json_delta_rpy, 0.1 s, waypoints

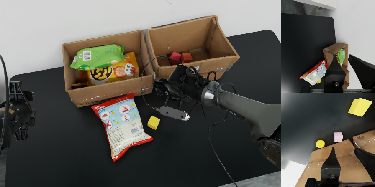R 410 -98 119, 31 -13 -94, 43 90 2, 61. L 379 328 261, 66 2 -75, 75 -15 65, 39. Camera 90 75 800, 44 -8 -89, -17 -99 0

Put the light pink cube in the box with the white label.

{"right": {"position": {"x": 4.1, "y": -2.2, "z": -27.3}, "rotation": {"roll": -1.3, "pitch": -0.2, "yaw": 2.1}, "grip": 0.62}, "left": {"position": {"x": -0.5, "y": 0.2, "z": 0.2}, "rotation": {"roll": -0.4, "pitch": 0.3, "yaw": 0.3}, "grip": 0.40}}
